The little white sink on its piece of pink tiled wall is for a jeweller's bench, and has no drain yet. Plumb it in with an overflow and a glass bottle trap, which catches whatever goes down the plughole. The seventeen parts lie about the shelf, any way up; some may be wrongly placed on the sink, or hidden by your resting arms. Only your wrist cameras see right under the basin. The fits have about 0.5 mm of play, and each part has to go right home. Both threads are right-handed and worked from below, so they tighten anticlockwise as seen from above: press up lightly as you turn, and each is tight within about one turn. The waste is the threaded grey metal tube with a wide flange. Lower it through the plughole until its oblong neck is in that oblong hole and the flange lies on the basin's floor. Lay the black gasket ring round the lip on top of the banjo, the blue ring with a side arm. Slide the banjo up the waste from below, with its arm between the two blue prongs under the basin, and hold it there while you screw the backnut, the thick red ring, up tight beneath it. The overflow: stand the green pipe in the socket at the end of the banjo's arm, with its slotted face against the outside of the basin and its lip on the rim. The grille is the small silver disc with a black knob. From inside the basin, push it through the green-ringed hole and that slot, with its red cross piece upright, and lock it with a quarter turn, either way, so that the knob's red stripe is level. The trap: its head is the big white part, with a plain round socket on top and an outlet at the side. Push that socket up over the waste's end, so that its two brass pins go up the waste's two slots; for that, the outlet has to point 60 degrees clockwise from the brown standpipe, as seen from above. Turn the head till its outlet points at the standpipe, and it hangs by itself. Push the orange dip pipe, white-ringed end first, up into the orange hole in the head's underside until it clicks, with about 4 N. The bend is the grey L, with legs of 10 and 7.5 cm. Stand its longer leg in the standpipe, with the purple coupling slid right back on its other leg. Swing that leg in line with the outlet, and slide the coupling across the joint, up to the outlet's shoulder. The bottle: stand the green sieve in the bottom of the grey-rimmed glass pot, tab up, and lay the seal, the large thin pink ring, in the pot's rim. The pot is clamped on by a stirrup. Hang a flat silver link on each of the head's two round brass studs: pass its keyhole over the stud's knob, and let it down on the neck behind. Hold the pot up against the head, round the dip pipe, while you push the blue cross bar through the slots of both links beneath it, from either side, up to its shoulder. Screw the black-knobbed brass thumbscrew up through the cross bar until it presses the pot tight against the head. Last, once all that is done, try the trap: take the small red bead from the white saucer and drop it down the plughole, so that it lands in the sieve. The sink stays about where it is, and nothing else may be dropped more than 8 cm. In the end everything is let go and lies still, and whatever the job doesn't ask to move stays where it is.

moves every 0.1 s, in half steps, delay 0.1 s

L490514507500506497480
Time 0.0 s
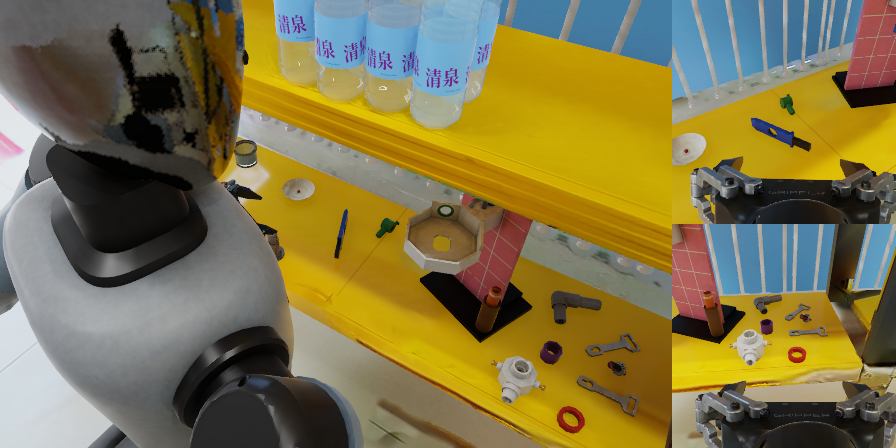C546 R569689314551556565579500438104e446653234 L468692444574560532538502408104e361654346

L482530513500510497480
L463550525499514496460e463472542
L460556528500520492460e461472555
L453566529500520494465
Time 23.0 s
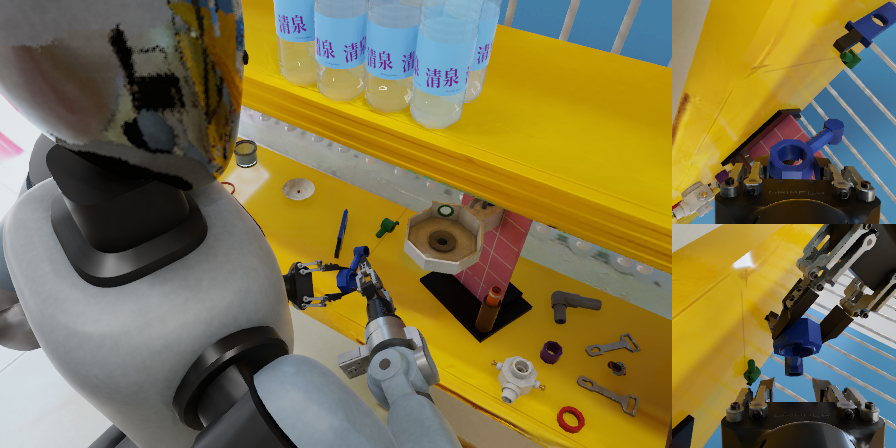C546 R516704425490522597452414515042e545665266 L508709415591526533490437577046e365659349

R500510528
R498510521500500500495
R500508517500500500495
R498504516
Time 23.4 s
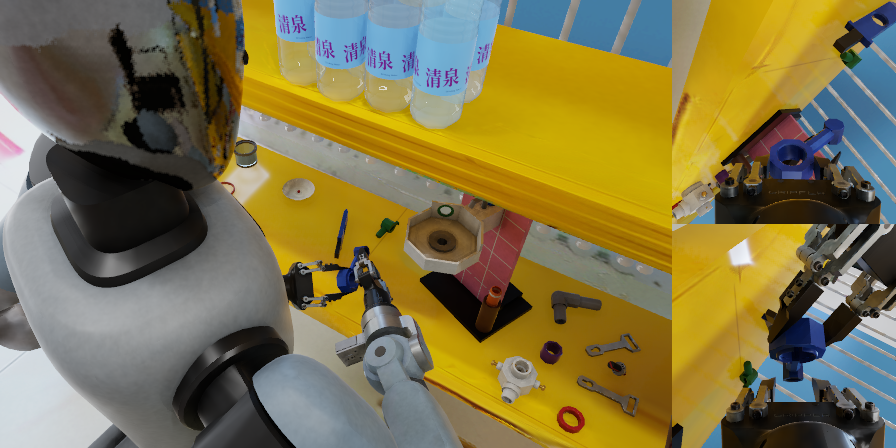C546 R516705430491522597452414515038e544667271 L508709415591526533490437577046e365659349

R498502513
R500504511
R499506507
R499504507500500500494
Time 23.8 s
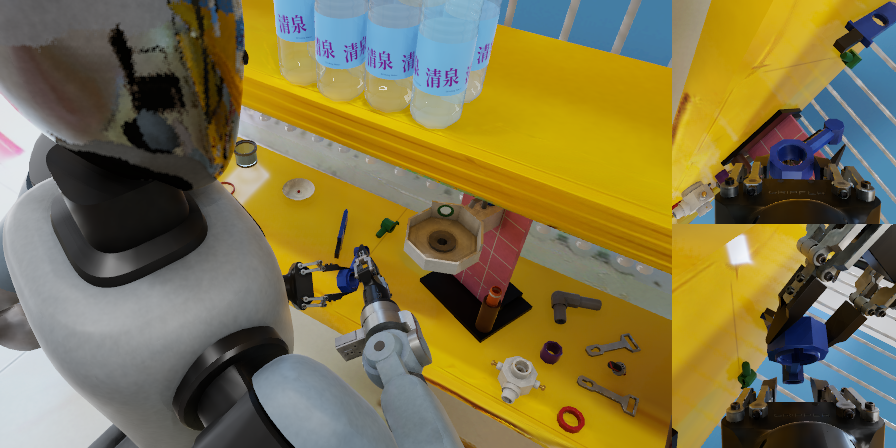C546 R515706433491522597452414515038e544668274 L508709415591526533490437577046e365659349

R497504508500500500494
R499504507499500499495
R499502501499500499481
R500502500500500500482
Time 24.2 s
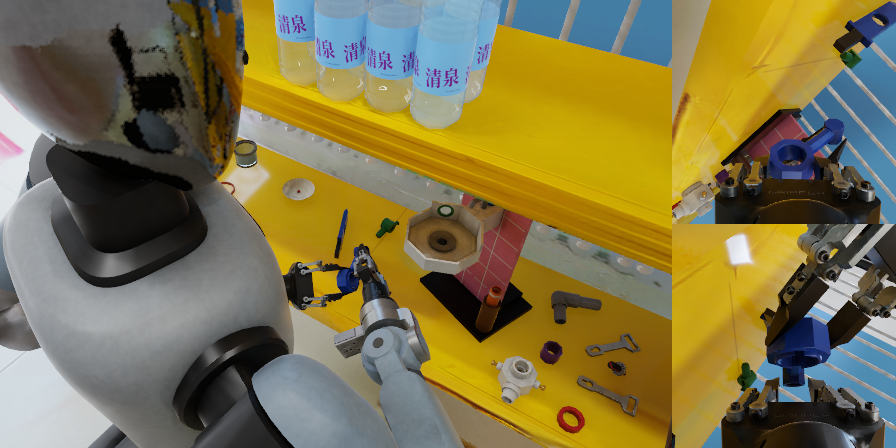C546 R515706434491522597452414515027e544669275 L508709415591526533490437577046e365659349

R499502499500500500488
R499502499500500500491
R499502499500500500491
R499502499500500500491
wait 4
L500498500500500500514
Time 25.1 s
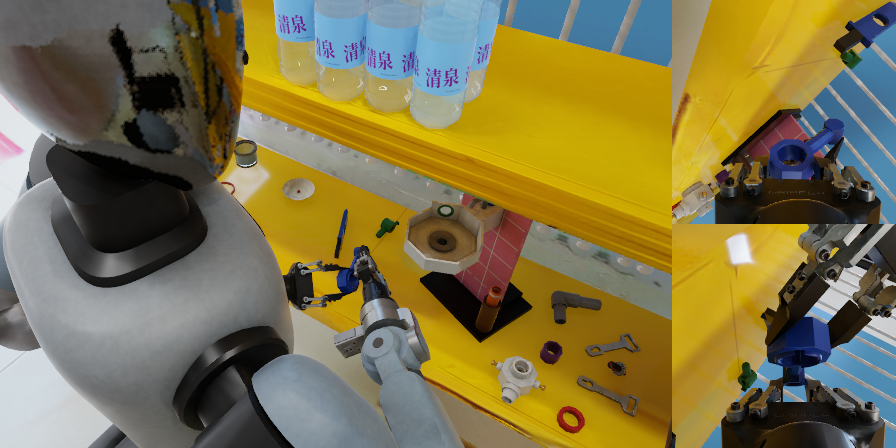C546 R515706434491522597452414515024e544669275 L508710415591526533490437577046e365659349

L500498500500500500513
L500500500500500500510
R501496501
R501496501
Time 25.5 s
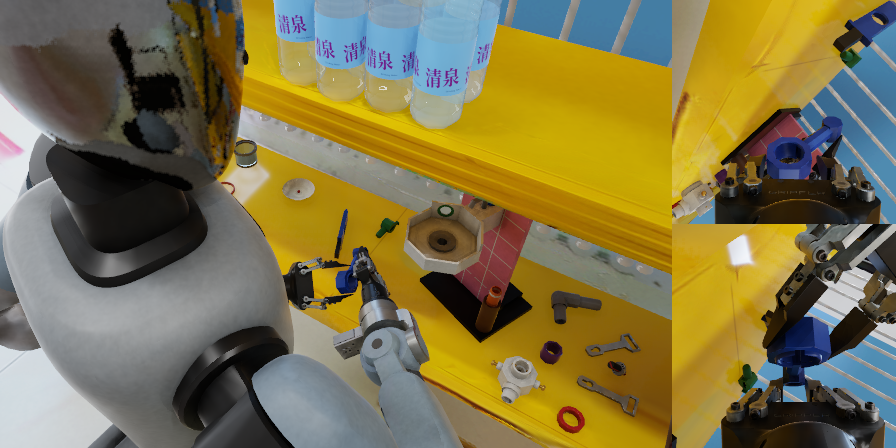C546 R515707434491522597452414515024e544669275 L508709415591525533490437577057e364658349

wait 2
L473494490
L446488480
L421486480501500504500e433418512
L411482484506502506500e431406521
